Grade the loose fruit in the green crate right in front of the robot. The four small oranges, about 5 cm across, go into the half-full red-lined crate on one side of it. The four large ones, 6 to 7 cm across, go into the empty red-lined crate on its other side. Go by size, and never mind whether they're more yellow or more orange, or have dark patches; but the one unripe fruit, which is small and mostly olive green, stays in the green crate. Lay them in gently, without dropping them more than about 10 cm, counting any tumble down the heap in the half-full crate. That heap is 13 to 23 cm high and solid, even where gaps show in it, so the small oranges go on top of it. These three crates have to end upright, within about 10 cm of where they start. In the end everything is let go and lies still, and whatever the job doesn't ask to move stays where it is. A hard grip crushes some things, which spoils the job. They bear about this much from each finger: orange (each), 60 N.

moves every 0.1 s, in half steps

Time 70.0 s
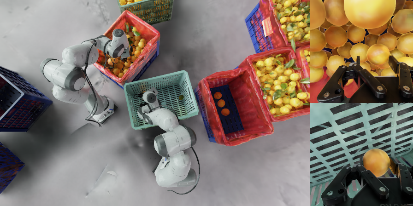C579 R476836331479594528402479500058e527700237 L444804404502600500554498584065e389676318

R506466492500500500460 L499478498500500500505
R516432485 L499458498500500500505
R533396478496504501490 L496432495
R543388477491506502490 L495426494500498503500
R554396484490508503490 L497428490498496504500
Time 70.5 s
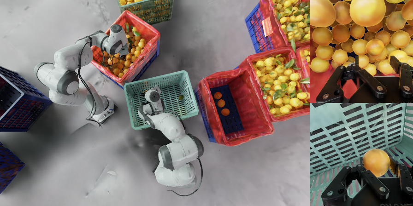C579 R482818328480594527402478503058e532690227 L444792403503600500553498585070e383676313

R563402485488510505490 L497430487498494504500
R576412482487510503490 L496432480497492505500
R584418480487510503490 L496432473498492507500
R589426479488510505490 L498432463498492507500
R589430479488510505490 L499434457499490506500
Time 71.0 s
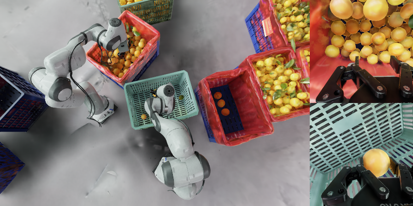C579 R505794324479596519404476517058e534680207 L445773396499600498547502588070e375677305

R592430476488512505490 L498434444498488507500
R592430476487512503490 L499432436498488507500
R591430475490512503490 L508432418498486510500
R591432475490514503490 L514434406498482510500
R575442478491512502490 L515456420496484508500
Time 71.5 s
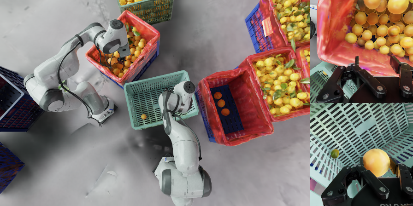C579 R530777318479597512408477531057e533677196 L447757376493600495536507593070e367679297

R559452480491508502490 L513476443498488507500
R548460486493508501490 L511488457497490505500
R556460483493508501490 L516488450499490506500
R559456483493508501490 L515488449499490506500
R557458482494508502490 L512492449499490506500
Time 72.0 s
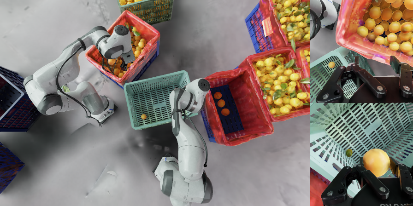C579 R543767314479597508411478539057e534676194 L451754365490599492528510596070e366680294

R559460483493510501490 L515496449499490506500
R560464482493510501490 L517498448499490506500
R557464484494508499490 L518500449499490506500
R560468485496508501490 L516502450499490506500
R563470485494508499490 L516502450499490506500
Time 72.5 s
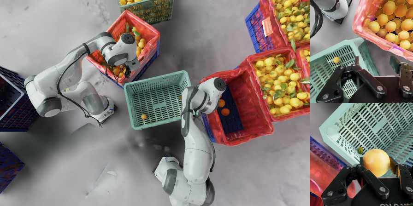C579 R559758310479598505415479548057e536676193 L456753352486598490519513597070e366680293

R564470486493508501490 L515502449499490506500
R565472488493508501490 L516504450501490504500
R565476488496510501490 L516506450501490504500
R565478485496510501490 L516508450499490506500
R563480485496508501490 L515510452501490507500
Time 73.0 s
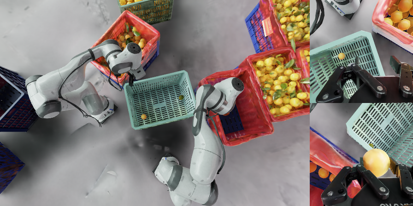C579 R578752306479598503420481557057e540677195 L461755337482598488510514599070e367680292

R567482487493508501490 L516512453501490507500
R570484487494510499490 L518514452501490507500
R570486487494510499490 L516518453499490506500
R567486487496508501490 L516522456499490506500
R567490487494508502490 L517524458499490506500
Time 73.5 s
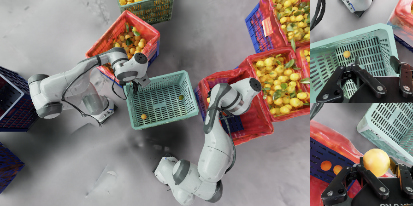C579 R596749302479598500426484565057e547679199 L465760325478596485500515599070e369679292

R570494487494510499490 L518528459501490507500
R568498485494510499490 L518532459502488506500
R565500485494510499490 L517534460502488506500
R566508482493510501490 L513536466501490504500
R566516480493510501490 L515538467499490506500
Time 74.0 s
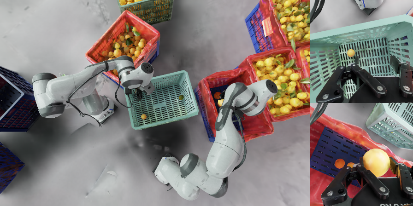C579 R612749298479598498432487572057e554681204 L469767316475595483492515599070e374678293

R562518481494510499490 L516540469499490506500
R556528477494510499490 L516542469501492507500
R549538478494510499490 L516542472502492506500
R546546478494510499490 L514544473502490506500
R538552477494510499490 L513546474501490504500
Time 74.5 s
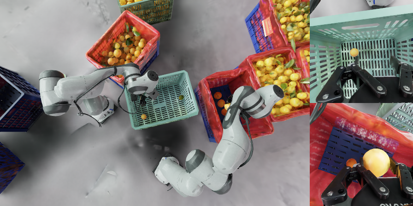C579 R627760291479598494440492579057e561685207 L473779307471594481482514597070e382677296

R530554473494510499490 L513546474501490504500
R527558476494508499490 L511546476501492504500
R525560477497508500490 L511546476501492507500
R525560477497508500490 L512546477501492507500
R522562477496508498490 L512548477501492504500
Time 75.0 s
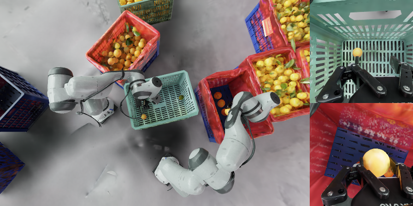C579 R634776285479597492446495584057e565686208 L476791301467592478474514596070e391676299

R522562479494506499490 L512546477501492504500
R525562480497506500490 L509546477501494504500
R526562478497506500490 L512548477501494504500
R528560477497506500490 L515548477501494504500
R528558480 L514546476501494504500
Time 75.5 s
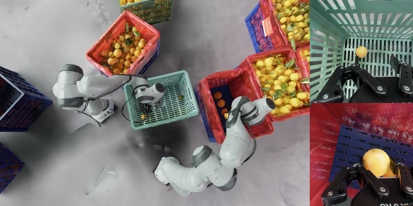C579 R640791280478597490451498587057e569689210 L478802295465591476469513594070e400676303

R532558482497504500490 L515544477501494504500
R532558479496504498490 L512546477
R532558482496504498490 L511546478501496502500
R531558485 L508546478503496503500
R520534489 L504528489
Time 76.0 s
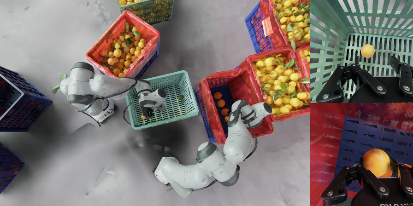C579 R648808274478597488454501589057e576695213 L481815288464590475464512593070e412678307

R515528493500502500490 L504524492
R511526494 L502522493
R514538491 L497530490501498502500
R512536493 L498528491
R507520496500502500490 L499518496
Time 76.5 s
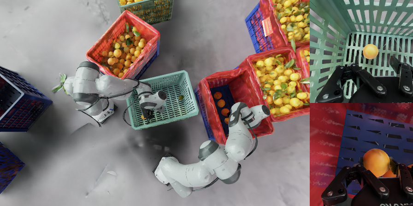C579 R651816272478597488455501589057e579698215 L481821286463589474463511592070e417680309

R505512496 L501514494
R506514495 L499512496
R504510499 L500508500
R502508499 L498508501
R500508500 L497508500
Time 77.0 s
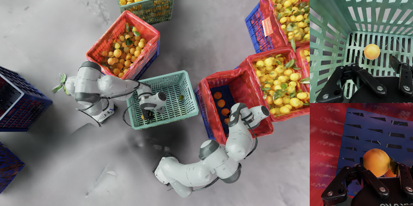C579 R652819271478597488456502590057e580699215 L481823285463589474463511592070e419681309

R499514498 L496512498
R499514498 L497510497
R500506500 L499506498
hold
hold
hold
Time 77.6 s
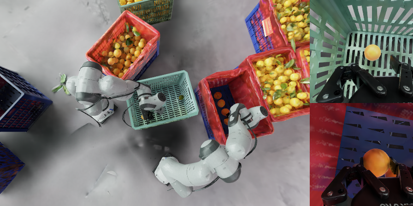C579 R651821271479597488455502590057e581700216 L480825285463589475463511592070e420681309

R496520498 L494520499
R491536495 L489536496
R491546495 L488544495
R496524498 L495524497
R497514500 L496512498
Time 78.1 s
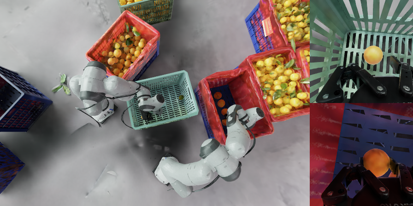C579 R650828270478597488455502590057e582702216 L478832284463589475463511592070e424683311

R494514499 L492514496
R493522498 L491518495
R497520500 L493518495
R497514500 L497512497
R497512500 L496512498
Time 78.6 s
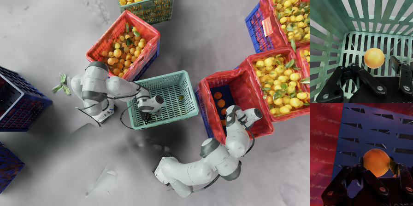C579 R649832269478597488455502590057e583703217 L476835283463589475463511592070e426684311

R494514499 L495514497
R496514501 L495512497
R498508501 L499506498
R498506501
R498506501
